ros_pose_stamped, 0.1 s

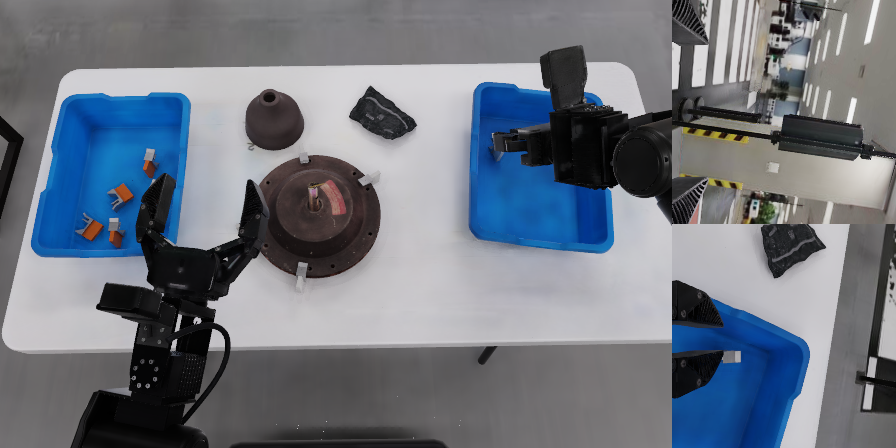R 604 -294 123, 57 12 -82, 21 -98 0, 21. L 448 152 315, 98 -15 13, -16 -97 15, 104. Camera 147 5 864, 38 -1 -93, -1 -100 0
right_pose: {position: {x: 0.6039, y: -0.2945, z: 0.1228}, orientation: {x: -0.947, y: -0.101, z: -0.302, w: 0.030}}
right_gripper: {position: 0.0207}
left_pose: {position: {x: 0.4481, y: 0.1524, z: 0.3146}, orientation: {x: 0.661, y: 0.003, z: 0.742, w: 0.113}}
left_gripper: {position: 0.1042}

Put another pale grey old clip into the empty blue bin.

right_pose: {position: {x: 0.6017, y: -0.2947, z: 0.1220}, orientation: {x: -0.948, y: -0.102, z: -0.302, w: 0.030}}
right_gripper: {position: 0.0211}
